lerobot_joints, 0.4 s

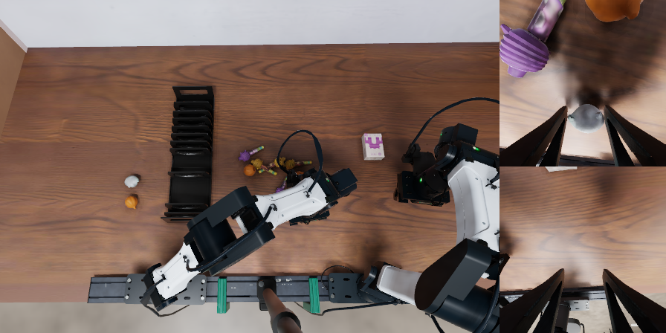R joints -23 84 58 -65 0 -18, 215 -349 121, 0 0 -100, -11 -99 0, 50. L joints -60 126 87 -51 1 -72, 192 -100 19, 0 1 -100, 18 -98 -1, 50. Camera 19 36 899, 34 1 -94, 0 -100 -1
{"right_j1.pos": -23.3, "right_j2.pos": 83.9, "right_j3.pos": 58.2, "right_j4.pos": -65.1, "right_j5.pos": 0.1, "right_j6.pos": -17.7, "right_grip.pos": 54, "left_j1.pos": -60.1, "left_j2.pos": 125.6, "left_j3.pos": 86.9, "left_j4.pos": -51.4, "left_j5.pos": 1.1, "left_j6.pos": -71.5, "left_grip.pos": 54}

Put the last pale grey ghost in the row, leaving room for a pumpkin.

{"right_j1.pos": -23.3, "right_j2.pos": 83.9, "right_j3.pos": 58.2, "right_j4.pos": -65.1, "right_j5.pos": 0.1, "right_j6.pos": -17.7, "right_grip.pos": 54, "left_j1.pos": -60.3, "left_j2.pos": 125.5, "left_j3.pos": 86.6, "left_j4.pos": -50.8, "left_j5.pos": 1.3, "left_j6.pos": -71.3, "left_grip.pos": 48}
